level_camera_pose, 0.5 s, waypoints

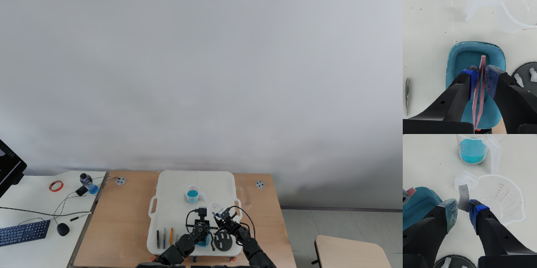R 115 1098 434, -58 48 66, 75 0 66, 11. L 43 1114 397, 9 85 52, 99 -4 -9, 7. Camera 1238, 2 72 70, 100 -3 0
R529775358442548566575500566011 L511778349509585552599496491007

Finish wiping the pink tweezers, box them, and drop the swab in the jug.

R534776364440551561571500570000 L511781349509585552599496490000
